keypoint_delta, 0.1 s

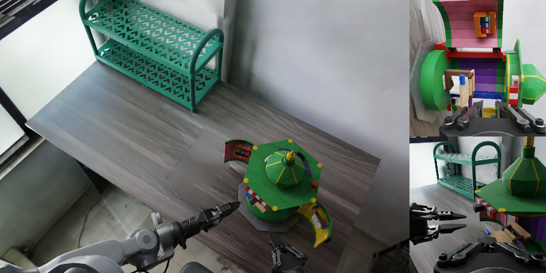R 171 877 237, -30 36 88, 95 2 32, 1. L 90 910 320, 89 7 45, 5 -100 4, 23. Camera 1073, 0 86 52, 100 0 0

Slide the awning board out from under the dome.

R518440484484516484491515491 L496468473498477498504486503
